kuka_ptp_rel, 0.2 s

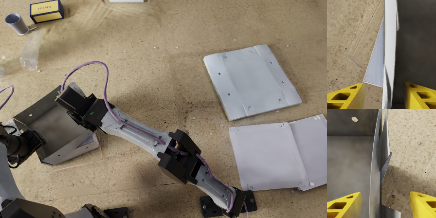R joints 54 137 128 -39 11 13, 388 257 146, 54 42 -73, 61 -79 -1, 51. L joints 37 88 74 -65 2 -2, 252 413 149, 18 10 -98, 62 -79 3, 40. Camera 51 0 806, 41 -5 -91, -12 -99 0

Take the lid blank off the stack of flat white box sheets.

R: PTP_REL {A1 0.25, A2 -2.03, A3 -0.71, A4 -1.27, A5 0.11, A6 0.15}
R: GRIP(51.7)
L: PTP_REL {A1 -0.04, A2 0.07, A3 2.85, A4 -2.83, A5 -0.01, A6 -0.06}
L: GRIP(40.5)
